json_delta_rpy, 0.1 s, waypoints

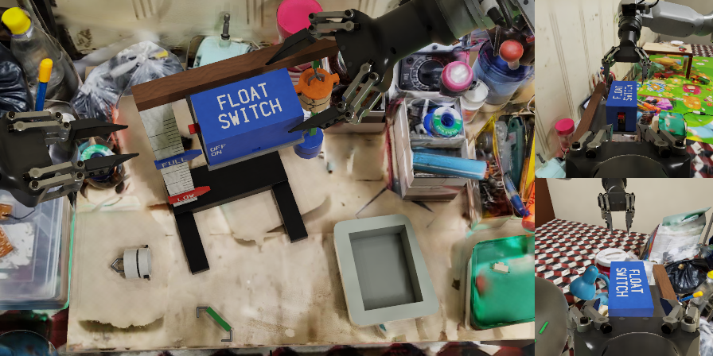R 488 -64 442, -21 85 -49, 97 25 2, 84. L 428 107 466, 32 -85 -42, -94 -35 0, 33. Camera 121 -30 1148, 36 -2 -93, -4 -100 0

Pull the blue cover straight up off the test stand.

{"right": {"position": {"x": -3.3, "y": 16.2, "z": -6.0}, "rotation": {"roll": -0.4, "pitch": 0.3, "yaw": 0.6}}, "left": {"position": {"x": -0.3, "y": 0.5, "z": -0.2}, "rotation": {"roll": -0.3, "pitch": 0.1, "yaw": 0.0}, "grip": 0.32}}
